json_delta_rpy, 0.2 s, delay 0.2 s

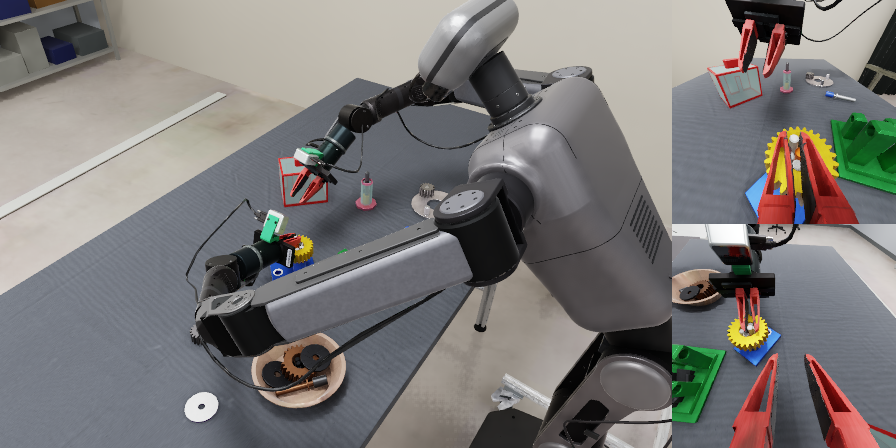R 504 -27 155, 20 79 -58, 98 -19 9, 29. L 454 70 107, -3 -96 -27, -100 3 0, 9. Camera -140 808 906, 42 -66 -63, -84 -54 0

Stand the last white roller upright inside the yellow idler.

{"right": {"grip": 0.33}, "left": {"position": {"x": -0.6, "y": -0.3, "z": -0.9}, "grip": 0.27}}
